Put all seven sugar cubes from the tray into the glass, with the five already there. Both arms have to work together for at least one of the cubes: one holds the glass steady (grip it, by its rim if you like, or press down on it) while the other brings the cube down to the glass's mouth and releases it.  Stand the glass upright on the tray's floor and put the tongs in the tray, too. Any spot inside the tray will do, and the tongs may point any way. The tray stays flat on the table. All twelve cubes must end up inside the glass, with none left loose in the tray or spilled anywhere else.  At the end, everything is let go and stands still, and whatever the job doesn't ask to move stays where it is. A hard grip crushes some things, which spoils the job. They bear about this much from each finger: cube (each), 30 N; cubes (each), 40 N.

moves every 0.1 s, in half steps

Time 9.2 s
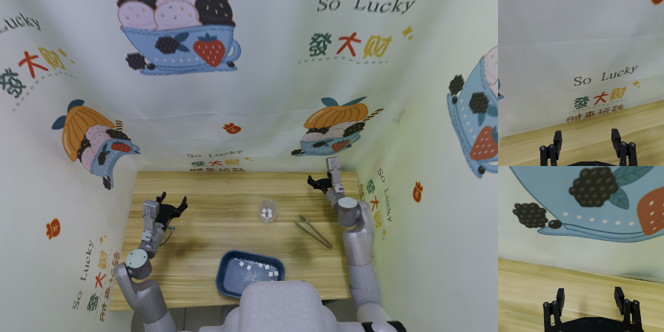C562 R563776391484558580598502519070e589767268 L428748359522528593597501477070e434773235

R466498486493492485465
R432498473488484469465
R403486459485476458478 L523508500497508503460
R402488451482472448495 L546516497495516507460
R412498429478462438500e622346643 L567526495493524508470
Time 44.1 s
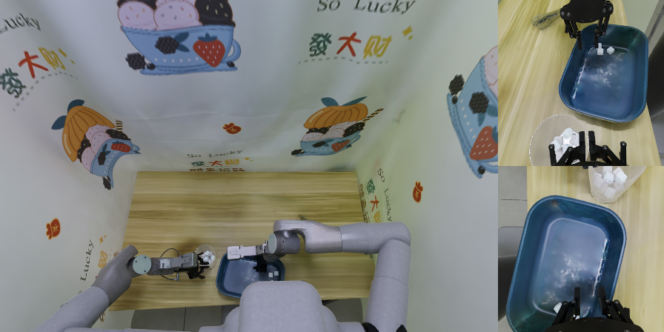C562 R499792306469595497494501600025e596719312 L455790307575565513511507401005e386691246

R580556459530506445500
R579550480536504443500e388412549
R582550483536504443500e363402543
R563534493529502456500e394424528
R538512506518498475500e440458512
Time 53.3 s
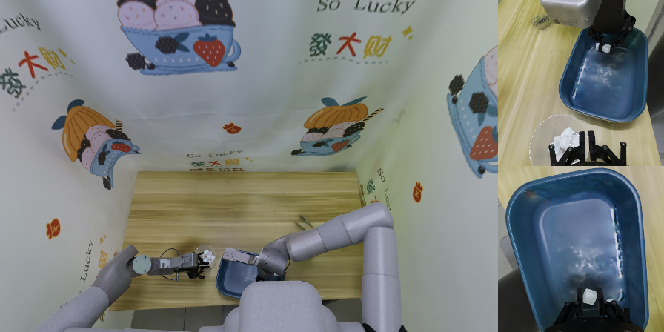C562 R499795300483599500531506595018e581705318 L455790307575565513511507401005e386691246

R401434587502472524490e488498502
R403448593500476523490
R404458595500476523490
R387472557499474524490
R369482525499470524490e413478503
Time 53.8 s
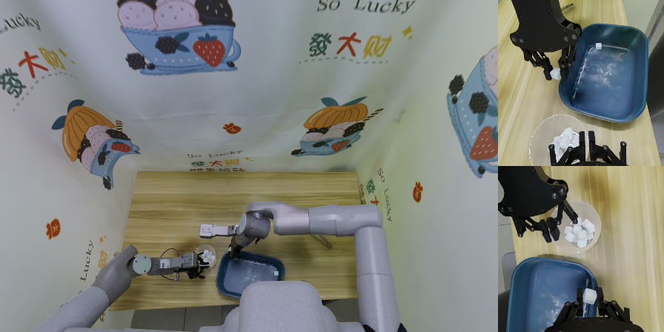C562 R471784319463592492503510599018e573707319 L455790307575565513511507401005e386691246

R373492492499472521490e408478500
R393498485504478517490
R433520484500486510490
R470538491500494503490
R490530498
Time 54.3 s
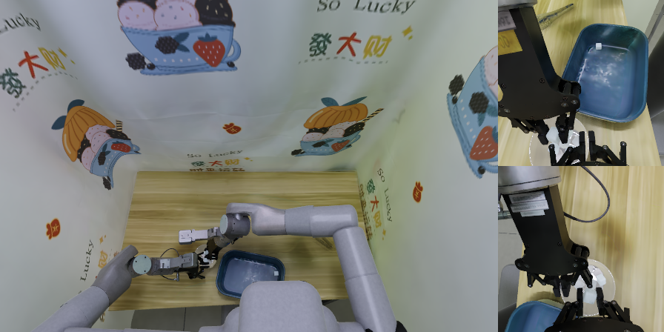C562 R453787317454588487488509599018e558706318 L455790307575565513511507401005e386691246

R496510495e499516498
hold
hold
hold
hold
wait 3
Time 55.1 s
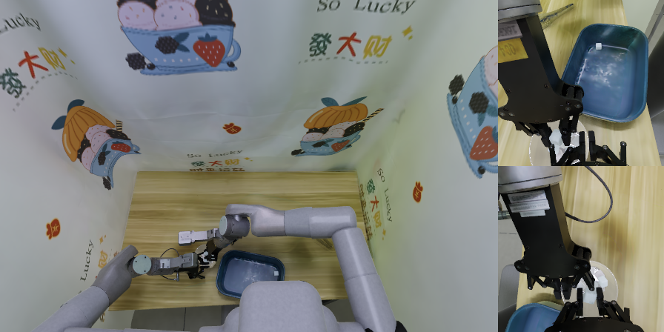C562 R452788316454588487488509599018e558708318 L455790307575565513511507401005e386691246

R501500502500500500514
R501500502500500500510
R498500501500500500507
hold
hold
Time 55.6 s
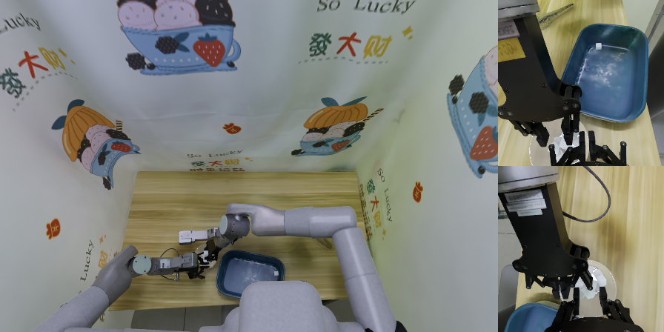C562 R452788316454588487488509599028e558708318 L455790307575565513511507401005e386691246

hold
R504476499
R511452501
R552458517505498491500
R591478530512498480500
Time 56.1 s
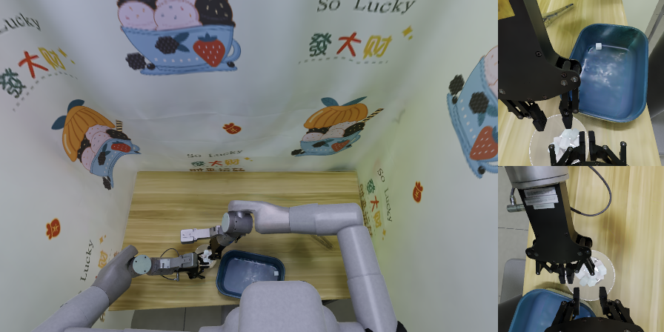C562 R459782317459590488487508599028e562703319 L455790307575565513511507401005e386691246

R624492539516498475500
R639494542514496473500
R646502522515496468500
R642508499518496465500
R606526438518494462500
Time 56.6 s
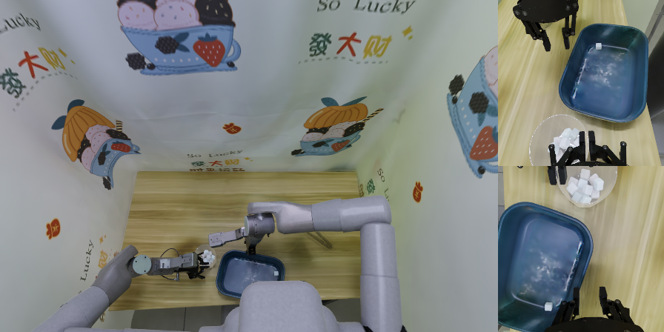C562 R493784320487599501486497599028e574692319 L455790307575565513511507401005e386691246

R574542397518494462500e453482499
R573562393512488467500
R600574430515490468500
R590564456508492475500e457472494
R568548473506494482500e458468493
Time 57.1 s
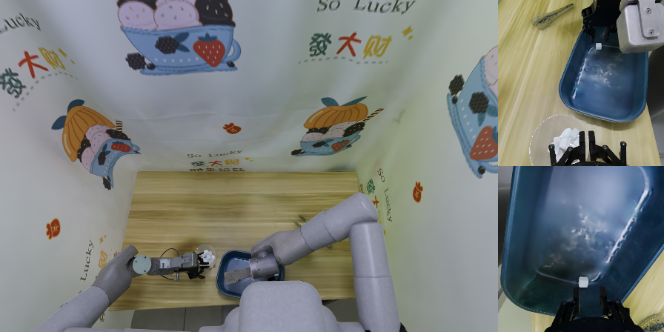C562 R512798302510599510480492598028e566690319 L455790307575565513511507401005e386691246

R539520497507496489500
R513506500
hold
hold
R501520502
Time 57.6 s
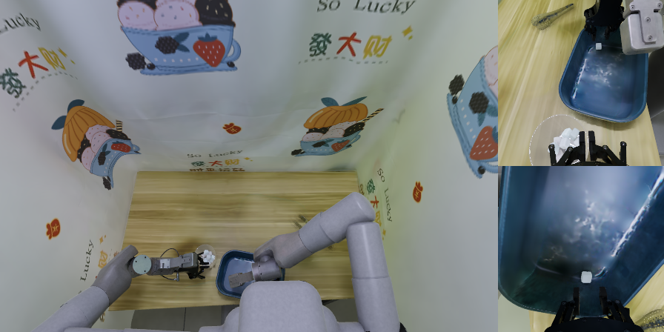C562 R517802302515598514478490597028e563689318 L455790307575565513511507401005e386691246

R501540502
R502544496
R501538494e483520501
R499530496e487516500
R500522497
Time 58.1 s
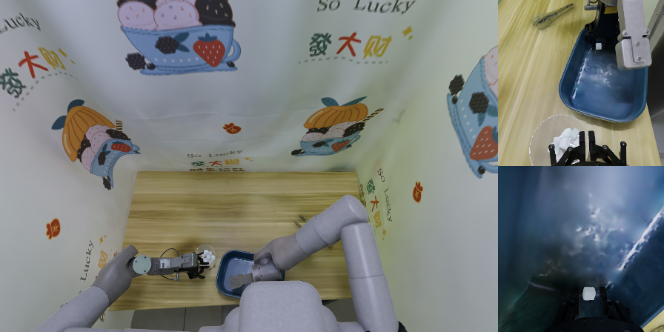C562 R517810302515598514478490597028e560694319 L455790307575565513511507401005e386691246

R500514497500500500492
R500508500500500500492
R500504500500500500486
R500502500500502500490
R499502498500502500494
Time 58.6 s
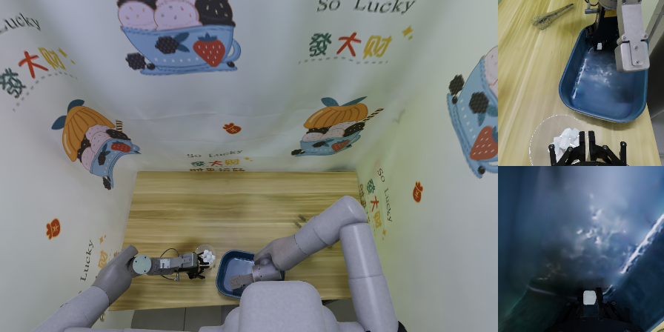C562 R517811302515598514478490597017e560695319 L455790307575565513511507401005e386691246

R499502498500500500494
R499502498500500500494
R502500499500500500504
R502500499
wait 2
R500460500
R499418498
R464388519497502512500
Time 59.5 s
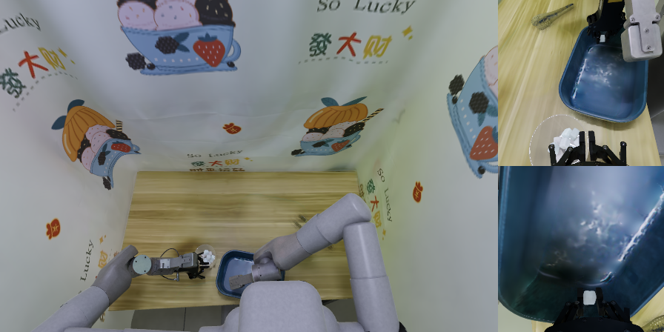C562 R516802300514598511478492597017e562689318 L455790307575565513511507401005e386691246

R438378532492502525500
R422402573491506530500e559450491
R420432602489508532500e538462490
R406454613491508533500
R396468601488510536500
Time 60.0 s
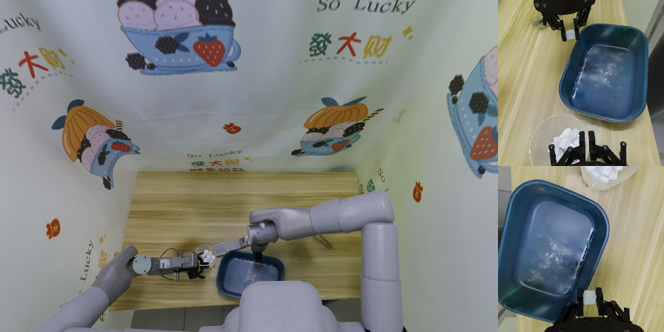C562 R494783318486599499483499599017e571681317 L455790307575565513511507401005e386691246

R378482552486508534500
R365492508487506531500
R357498471485504530500
R360502463485504530500e447584507
R387510465488502523500e460584504
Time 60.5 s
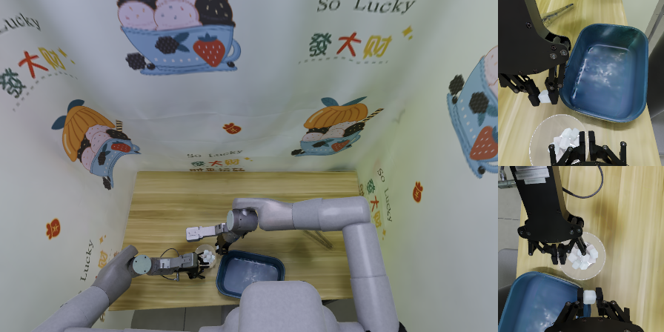C562 R461781319460591490487505599017e562694319 L455790307575565513511507401005e386691246

R414520469488504517500
R453534483493502511500
R483544491
R499530498
R499510498e500522500
